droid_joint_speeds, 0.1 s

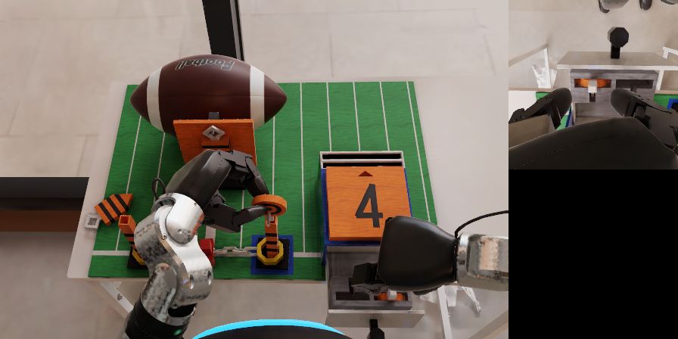R joints -18 -73 31 -2 -47 -50 -10, 215 -161 94, 0 0 -100, 4 100 0, 39, tips -14 60 130, -15 107 127, -48 44 59. L joints -29 8 -23 -26 55 61 -51, 300 12 180, -10 -76 -65, 99 -14 0, 9, tips 6 79 121, 8 95 127, 47 44 55. Camera 3 -6 757, 52 3 -85, -3 -100 -5

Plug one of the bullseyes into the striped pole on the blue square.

[0.00, 0.00, 0.00, 0.00, 0.00, 0.00, 0.00, 0.61, 0.000, 0.000, 0.000, 0.000, 0.000, 0.000, 0.000, 0.000, 0.000, 0.11, -0.10, 0.12, 0.18, -0.20, -0.30, 0.27, 1.00, 0.000, 0.000, 0.000, 0.000, 0.000, 0.000, 0.000, 0.000, 0.000]
